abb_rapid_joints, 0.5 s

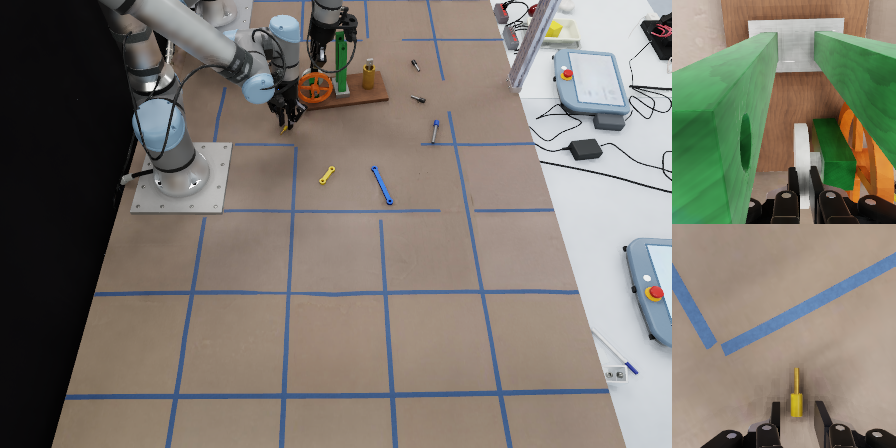R joints 106 -89 141 -136 -96 -225, 282 -179 18, -7 -12 -99, -87 50 0, 28. L joints -121 -108 -102 -70 83 -39, 369 -41 109, -21 -3 -98, 15 -99 0, 11. Camera 426 -1138 1018, 0 51 -86, 100 -1 0
T_ROB_R: MoveAbsJ [106.0,-88.5,140.5,-135.9,-95.5,-225.0], vmax, fine, tool0;
T_ROB_R: g_MoveTo 28.3;
T_ROB_L: MoveAbsJ [-120.9,-108.4,-101.6,-69.6,82.6,-39.4], vmax, fine, tool0;
T_ROB_L: g_MoveTo 10.6;

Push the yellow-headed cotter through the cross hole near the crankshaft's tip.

T_ROB_R: MoveAbsJ [105.9,-88.6,140.5,-135.8,-95.5,-224.9], vmax, fine, tool0;
T_ROB_R: g_MoveTo 0.0;
T_ROB_L: g_MoveTo 0.0;
